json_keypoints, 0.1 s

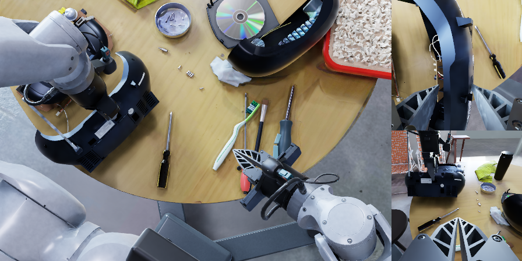R 273 25 211, 15 85 -50, 98 -18 0, 0. L 212 308 123, -4 -22 -97, -14 -96 23, 45. Camera 105 10 1080, 18 12 -98, 54 -84 0
{"right": {"points": [254.7, -76.8, 271.0, 263.1, 27.2, 211.0, 282.8, 23.7, 210.9]}, "left": {"points": [217.6, 334.5, 239.5, 207.7, 276.2, 130.1, 217.0, 339.2, 115.2]}}

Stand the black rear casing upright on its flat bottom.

{"right": {"points": [254.7, -76.8, 270.8, 263.1, 27.2, 210.9, 282.8, 23.7, 210.8]}, "left": {"points": [223.4, 290.3, 240.1, 221.5, 275.0, 120.7, 224.1, 294.8, 119.8]}}
